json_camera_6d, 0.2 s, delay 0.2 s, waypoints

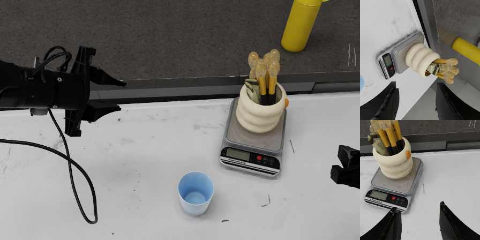R 280 51 532, -5 -30 95, 100 -2 4, 38. L -115 -45 596, 65 1 76, 23 -96 -19, 36. Camera 717, 0 -59 -81
{"right": {"position": [0.280, 0.051, 0.532], "rotation": [-0.003, -0.954, -0.299, 0.999, -0.017, 0.043], "gripper": 0.038}, "left": {"position": [-0.115, -0.045, 0.596], "rotation": [-0.726, -0.292, 0.623, 0.225, -0.956, -0.186], "gripper": 0.036}}

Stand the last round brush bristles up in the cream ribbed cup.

{"right": {"position": [0.290, 0.052, 0.531], "rotation": [-0.008, -0.946, -0.325, 1.000, -0.011, 0.007], "gripper": 0.038}, "left": {"position": [-0.115, -0.045, 0.595], "rotation": [-0.727, -0.288, 0.624, 0.223, -0.958, -0.181], "gripper": 0.038}}
